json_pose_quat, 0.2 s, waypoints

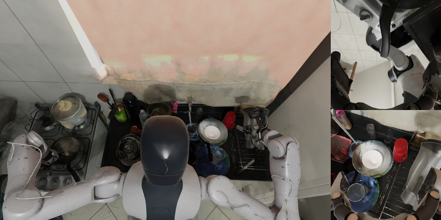R 356 -451 388, 76 29 -58, 36 -93 1, 121. L 118 577 275, -11 -14 -98, 78 -62 0, 121. Camera -119 -23 1280, 52 3 -85, 4 -100 -1
{"right": {"position": [0.356, -0.451, 0.388], "rotation": [0.079, -0.873, -0.168, -0.451], "gripper": 0.121}, "left": {"position": [0.118, 0.577, 0.275], "rotation": [0.038, 0.897, 0.434, -0.078], "gripper": 0.121}}

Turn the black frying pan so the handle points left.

{"left": {"position": [0.115, 0.574, 0.247], "rotation": [0.040, 0.898, 0.431, -0.081], "gripper": 0.080}}
